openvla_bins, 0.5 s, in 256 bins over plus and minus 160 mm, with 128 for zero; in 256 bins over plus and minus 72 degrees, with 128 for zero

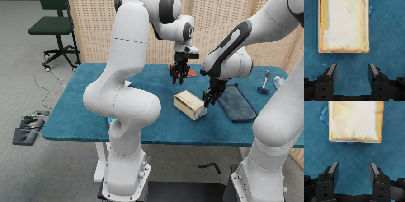R 276 9 1125, -15 78 61, 80 -27 54, 40. L 141 -105 1266, -11 96 24, -75 8 -66, 40. Camera 821, 0 -78 -62

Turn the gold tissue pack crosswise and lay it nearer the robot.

122 153 151 128 129 129 120 128 157 152 128 129 129 119
